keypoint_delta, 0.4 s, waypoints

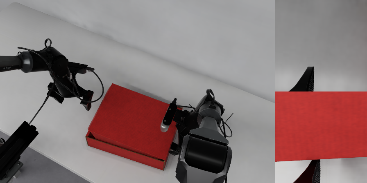R 132 927 513, -29 95 11, 37 1 93, 99. L -214 889 631, 12 99 2, 93 -11 -35, 99. Camera 984, 0 79 61, 100 0 0

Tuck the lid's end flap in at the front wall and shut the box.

R500500494500501498503500506 L525471476524487516518502521
